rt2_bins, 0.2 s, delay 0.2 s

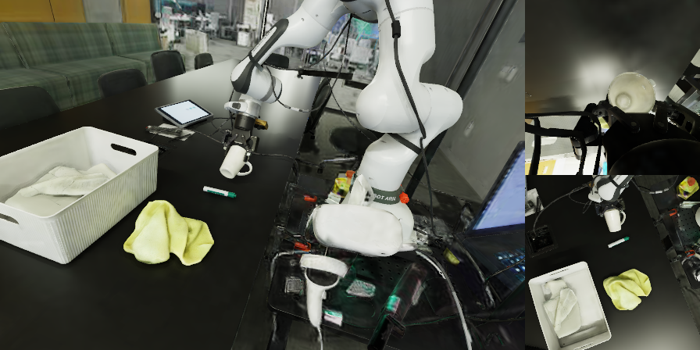R 459 -161 92, -1 50 -87, -99 13 9, 79. Camera 170 660 575, 18 -83 -53, -95 -29 14

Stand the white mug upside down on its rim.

0 122 121 122 138 126 118 143
